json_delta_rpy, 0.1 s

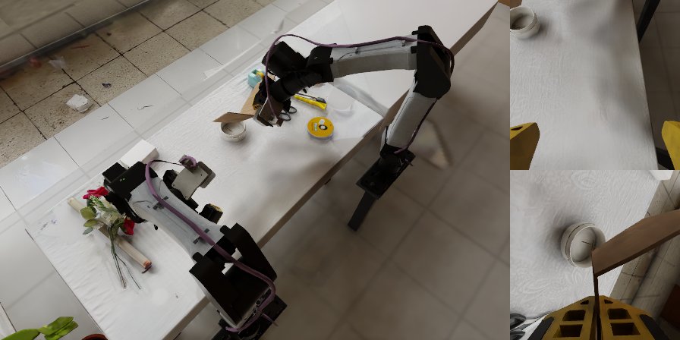R 367 -117 161, 54 31 -78, 66 42 63, 2. L 243 203 202, -1 -70 -71, -100 1 1, 94. Camera -111 393 915, 37 -39 -84, -72 -69 0

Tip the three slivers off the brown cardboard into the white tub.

{"right": {"position": {"x": -4.4, "y": 4.5, "z": 2.1}, "rotation": {"roll": 0.1, "pitch": -0.4, "yaw": -0.2}, "grip": 0.00}}
